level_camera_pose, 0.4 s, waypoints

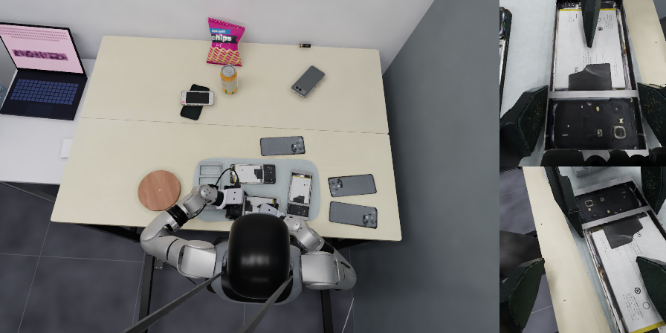R 33 987 175, -75 61 25, 36 6 93, 82. L -8 992 221, 76 65 -7, -8 -2 -100, 76. Camera 1009, 1 94 34, 100 -1 0
R508747294425561525536506593082 L498748305576565493492498400076

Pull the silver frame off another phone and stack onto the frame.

R509748293426563524536508593082 L498746305576564493492499400061
